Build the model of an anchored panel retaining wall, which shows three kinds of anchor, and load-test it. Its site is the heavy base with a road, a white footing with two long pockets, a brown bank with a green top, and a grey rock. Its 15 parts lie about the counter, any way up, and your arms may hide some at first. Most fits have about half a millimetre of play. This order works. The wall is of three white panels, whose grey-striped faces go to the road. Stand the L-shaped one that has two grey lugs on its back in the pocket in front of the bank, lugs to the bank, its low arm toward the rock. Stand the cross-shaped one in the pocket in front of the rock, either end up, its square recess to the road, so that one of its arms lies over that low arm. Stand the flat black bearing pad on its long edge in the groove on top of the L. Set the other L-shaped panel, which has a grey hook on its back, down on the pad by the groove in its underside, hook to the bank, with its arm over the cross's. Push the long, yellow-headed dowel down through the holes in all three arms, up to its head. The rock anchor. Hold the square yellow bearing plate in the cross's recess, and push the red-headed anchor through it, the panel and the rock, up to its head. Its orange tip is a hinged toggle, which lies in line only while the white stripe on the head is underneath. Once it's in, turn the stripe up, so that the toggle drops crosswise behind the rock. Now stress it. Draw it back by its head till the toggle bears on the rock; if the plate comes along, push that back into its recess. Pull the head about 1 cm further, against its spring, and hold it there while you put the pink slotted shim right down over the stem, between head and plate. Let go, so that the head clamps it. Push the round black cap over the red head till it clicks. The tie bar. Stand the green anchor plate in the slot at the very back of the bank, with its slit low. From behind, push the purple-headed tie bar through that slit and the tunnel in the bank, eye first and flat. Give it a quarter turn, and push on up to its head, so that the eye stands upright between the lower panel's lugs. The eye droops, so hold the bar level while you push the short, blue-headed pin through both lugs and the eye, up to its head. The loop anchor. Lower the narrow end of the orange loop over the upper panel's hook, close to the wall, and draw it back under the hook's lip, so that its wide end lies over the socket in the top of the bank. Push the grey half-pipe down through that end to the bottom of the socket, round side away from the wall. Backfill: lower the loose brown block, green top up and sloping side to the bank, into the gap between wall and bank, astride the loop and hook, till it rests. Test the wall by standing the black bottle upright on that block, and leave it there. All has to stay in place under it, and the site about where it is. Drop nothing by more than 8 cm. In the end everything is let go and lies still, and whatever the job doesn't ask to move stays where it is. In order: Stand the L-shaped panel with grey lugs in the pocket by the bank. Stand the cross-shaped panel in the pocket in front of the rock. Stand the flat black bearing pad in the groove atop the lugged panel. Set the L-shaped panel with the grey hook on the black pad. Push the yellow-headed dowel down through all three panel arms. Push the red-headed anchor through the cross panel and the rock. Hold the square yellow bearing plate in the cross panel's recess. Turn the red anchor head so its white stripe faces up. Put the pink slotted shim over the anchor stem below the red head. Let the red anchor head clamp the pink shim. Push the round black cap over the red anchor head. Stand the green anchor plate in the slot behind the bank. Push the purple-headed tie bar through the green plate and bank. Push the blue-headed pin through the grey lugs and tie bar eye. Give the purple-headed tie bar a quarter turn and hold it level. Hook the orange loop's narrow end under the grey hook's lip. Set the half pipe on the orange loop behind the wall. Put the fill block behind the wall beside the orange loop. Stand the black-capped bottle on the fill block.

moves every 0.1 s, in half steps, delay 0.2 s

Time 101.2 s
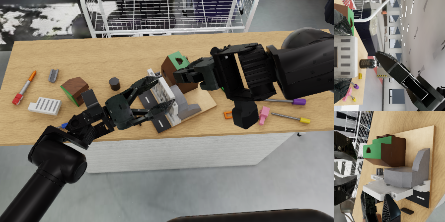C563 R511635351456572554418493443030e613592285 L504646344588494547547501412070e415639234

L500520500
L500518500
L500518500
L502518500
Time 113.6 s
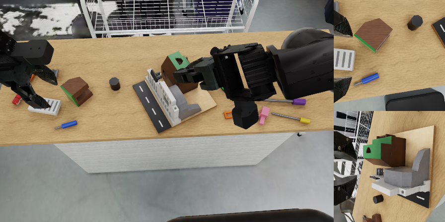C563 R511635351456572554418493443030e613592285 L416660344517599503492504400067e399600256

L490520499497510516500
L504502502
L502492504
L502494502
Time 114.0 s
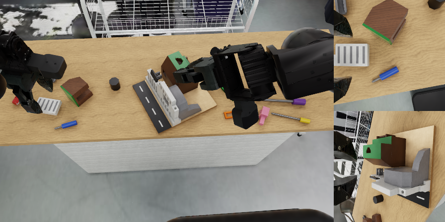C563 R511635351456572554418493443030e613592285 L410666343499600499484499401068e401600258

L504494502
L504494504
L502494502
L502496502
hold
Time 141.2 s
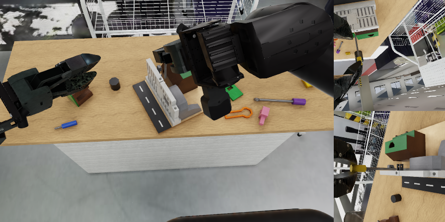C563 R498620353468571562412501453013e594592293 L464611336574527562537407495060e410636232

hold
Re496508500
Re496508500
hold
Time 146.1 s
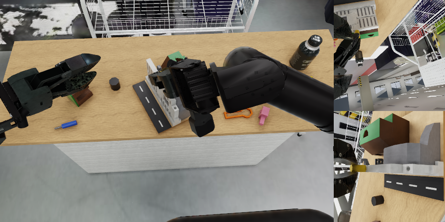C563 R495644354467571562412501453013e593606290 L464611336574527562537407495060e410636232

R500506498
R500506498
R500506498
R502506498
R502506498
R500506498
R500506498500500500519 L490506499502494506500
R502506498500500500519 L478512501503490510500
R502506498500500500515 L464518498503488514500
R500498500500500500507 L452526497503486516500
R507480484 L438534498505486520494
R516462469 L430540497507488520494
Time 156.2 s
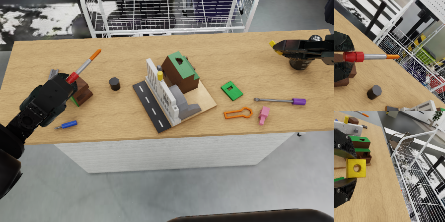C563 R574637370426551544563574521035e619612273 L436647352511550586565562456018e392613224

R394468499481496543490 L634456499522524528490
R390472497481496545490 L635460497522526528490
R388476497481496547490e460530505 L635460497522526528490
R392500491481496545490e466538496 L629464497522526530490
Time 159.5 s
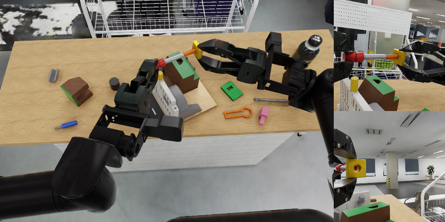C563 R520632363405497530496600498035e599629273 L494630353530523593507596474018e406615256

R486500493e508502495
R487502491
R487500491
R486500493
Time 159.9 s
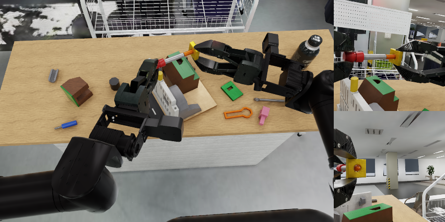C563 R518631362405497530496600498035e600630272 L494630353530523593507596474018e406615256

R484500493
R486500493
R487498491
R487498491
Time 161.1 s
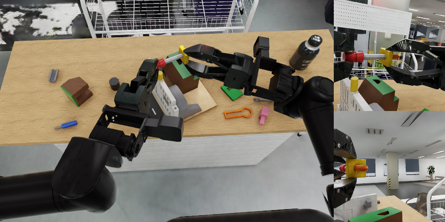C563 R510631359405497530496600498035e598634268 L494630353530523593507596474018e406615256

R484500493
R485500491
R487500491
R487500491
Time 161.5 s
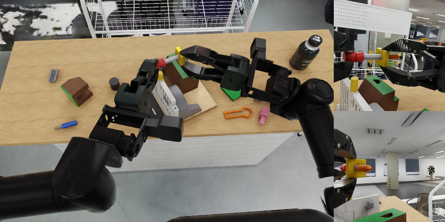C563 R508631357405497530496600498035e597636267 L494630353530523593507596474018e406615256

R486500493
R484500493
R485500491
R487500491
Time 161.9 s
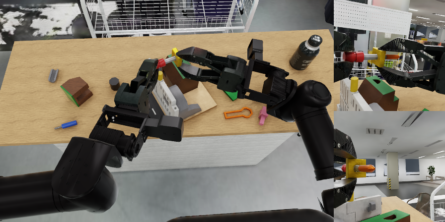C563 R506631356405497530496600498035e596637266 L494630353530523593507596474018e406615256

R486500493
R485500491
R485500491
R488500493e506498500
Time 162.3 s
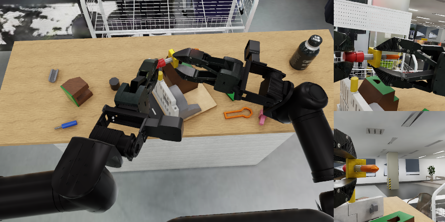C563 R503630355405497530496600498035e596638265 L494630353530523593507596474018e406615256

R490500493e508496501
R494502496
R494502498
hold
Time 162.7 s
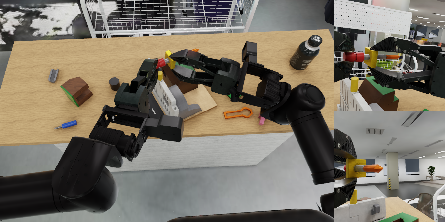C563 R502630354405497530496600498035e596638264 L494630353530523593507596474018e406615256

hold
R498502498500498500518
R498502498500498500518
R498502498500500500516
R500498500500500500508
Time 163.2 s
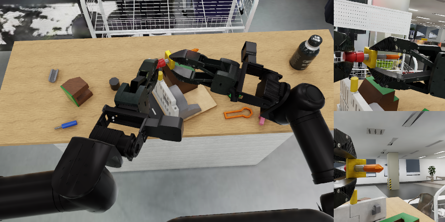C563 R501631354405496530496600498040e596638265 L494630353530523593507596474018e406615256

hold
hold
hold
hold
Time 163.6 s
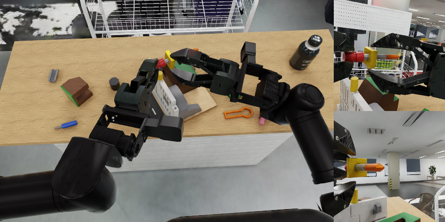C563 R501631354405497530496600498052e596638265 L494630353530523593507596474018e406615256

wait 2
R512500497
R522500493
R535502490
R537504486
R541502487 L489496489503504490490
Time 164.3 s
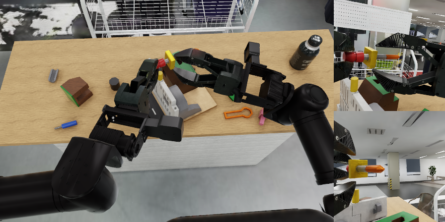C563 R504630353405496529496600498052e598638264 L494630353530523593507596474018e405615255

R541496487 L475490478503508482490
R531488490 L458508465503506480490
R518484493 L455518457505504480490
R510484495 L460530461503504486490
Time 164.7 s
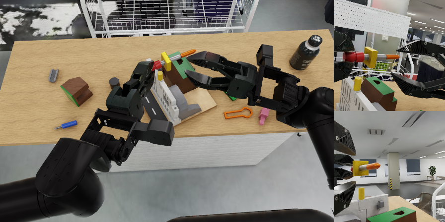C563 R512630350405496530496600497052e603637261 L490629350535518592515596476018e400614247

R506494498 L462530463503500490490
L458538461503498492490
L457544457503498492490
L470532472
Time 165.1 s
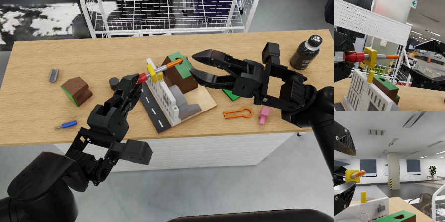C563 R514627350404496529496600498052e605637260 L482634342537511592524595479018e392610233

L472538472
L466544464500496502490
L459558459498494504490
L476540470
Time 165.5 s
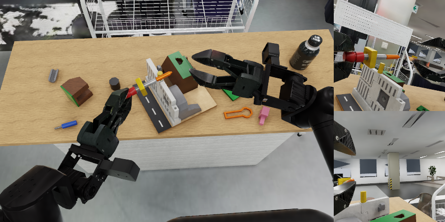C563 R514627350404497529496600498052e605637260 L475640336536508593527595482018e389606226

L480542477495496508490
L482546475495496512490
L484548473493498510490
L485538479495498508490
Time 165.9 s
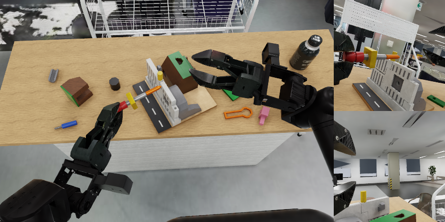C563 R514627350405497529496600498052e605637260 L469649330533511594523596481018e388604223

L489528485498498506490
L499524492498500506490
L506522498496500506490
L508522499496500504490
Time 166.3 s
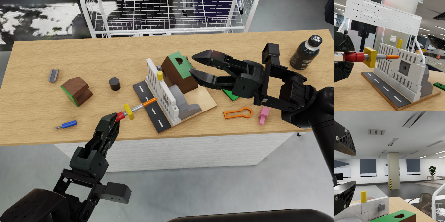C563 R514627350405497530496600498052e605637260 L466656326531514594518596480018e388604221

L508516501498500504490
L506516500
L506514500498500504490
L506516500498500506490
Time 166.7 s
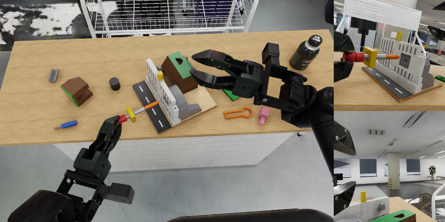C563 R514627350405497530496600498052e605637260 L467659326530517594515596478018e389607222

L506510500e506516494
L502504500e503510492
hold
hold
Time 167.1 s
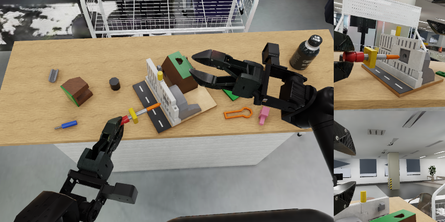C563 R514627350405497530496600498052e605637260 L468662327530519594512597477018e390610222

hold
hold
L502502498494500496490
L502500500492500493490
L508494503
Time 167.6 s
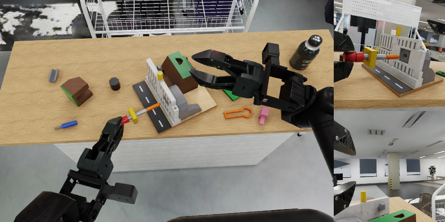C563 R514627350405497530496600498052e605637260 L468662327530520593513596476018e390610222

L514494505
L516494507
L516496507
L514498507
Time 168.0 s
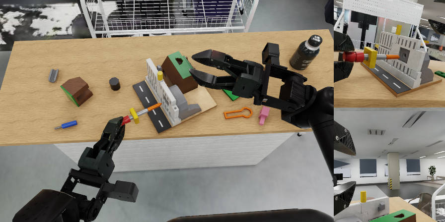C563 R514627350405497530496600498052e605637260 L469662327530522593515595473018e390610222

L512498505
L510498505
L510498505
L508498505
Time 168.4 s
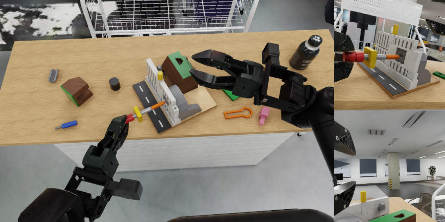C563 R514627350405497530496600498052e605637260 L472662328530521593515595473018e391613223

L506500504
L508500505
L508498505
L510498505
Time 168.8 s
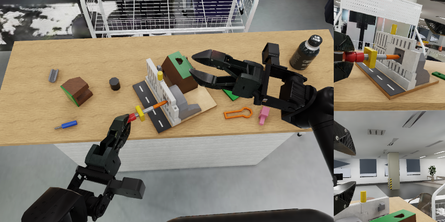C563 R514627350405497530496600498052e605637260 L473662329530521593515595473018e392614224

L512498507
L512498507
L514498507
L514498507
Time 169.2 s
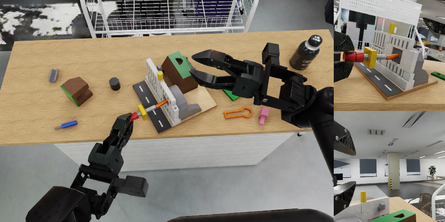C563 R514627350405497530496600498052e605637260 L475662330530521593515595473018e393616225

L514498507
L514498507
L514500507
L514500505
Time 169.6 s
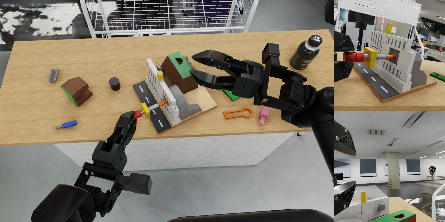C563 R514627350405497530496600498052e605637260 L477662331530521593515595474018e395618227

L514500505
L514502505
L514502505
L514502505
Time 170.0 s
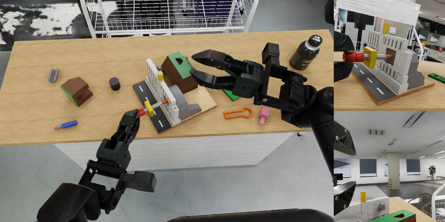C563 R514627350405497530496600498052e605637260 L480661333530521593515595474018e396621228

L514502505
L514502505
L512502505
L512502505
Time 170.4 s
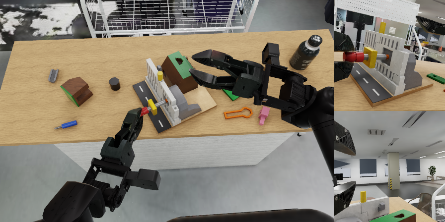C563 R514627350405497530496600498052e605637260 L482661334530521593515595474018e398623230

L510502503
L508502503
L508502503
L510502501
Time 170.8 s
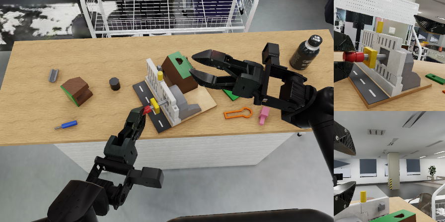C563 R514627350405497530496600498052e605637260 L484661335530521593515595474018e399624231

L510502503
L512502503
L512502503
L510502503
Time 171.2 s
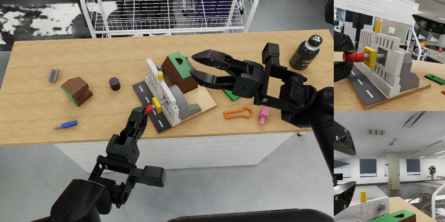C563 R514627350405497530496600498052e605637260 L485661335530521593515595474018e400625232

L508502503
L508502501
L512502503
L516502505
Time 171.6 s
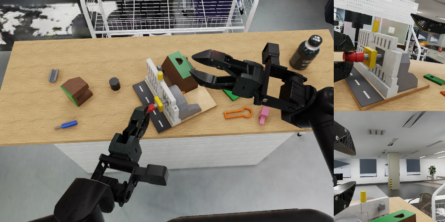C563 R514627350405497530496600498052e605637260 L487661336530521593515595474018e401626233

L514502505
L514502505
L516502505
L514502505
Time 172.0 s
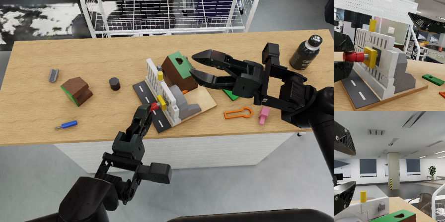C563 R514627350405497530496600498052e605637260 L489661337530521593515595474018e403628235

L512502503
L512502503
L512502503
L510502503
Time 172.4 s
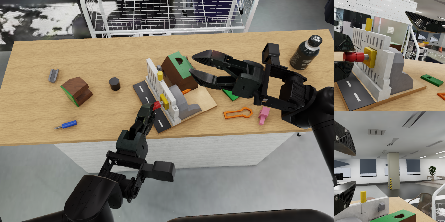C563 R514627350405497530496600498052e605637260 L491661338530521593515595474018e405629236

L510502503
L510502503
L508502501
L508502501
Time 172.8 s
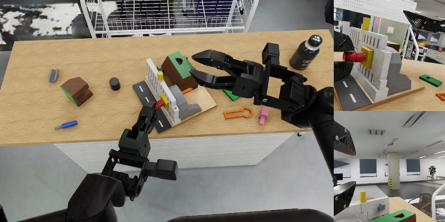C563 R514627350405497530496600498052e605637260 L492661339530521593515595474018e406630237

L508502501
L508502501
L506502500
L506502500
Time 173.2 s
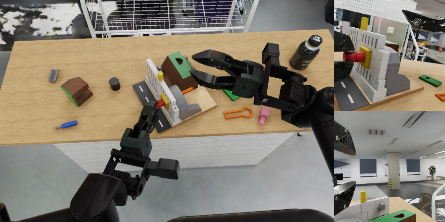C563 R514627350405497530496600498052e605637260 L493661340530521593515595474018e407631238

L506502500
L506502498
L506502498
L506502498
L506502498
L506502498
L504504498484500493490
L502506500471500486490
L502504498459500477490
L502504498454500475490
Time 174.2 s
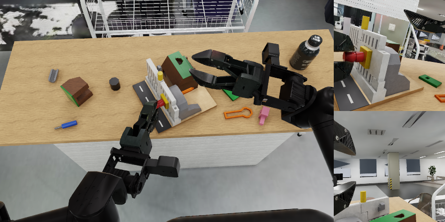C563 R514627350405497530496600498052e605637260 L493662340530526592518593468018e407630238

L504504498450500473490
L504504496448500472490
L504504496448500472490
L504504496448500472490
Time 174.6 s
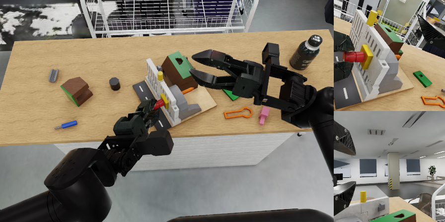C563 R514627350405497530496600498052e605637260 L493662340537550579534572439018e406628240

L502502496448500472490
L502502498448500472490
L502502498448500472490
L502502498448500472490
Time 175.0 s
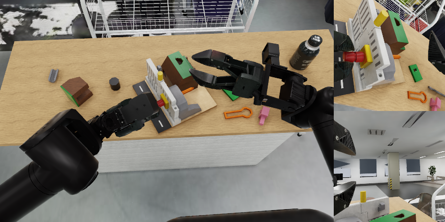C563 R514627350405497530496600498052e605637260 L493663339549567556545536418018e408628245

L502502498448500472490
L502502498448498472490
L502502498448498472490
L502502498448500472490
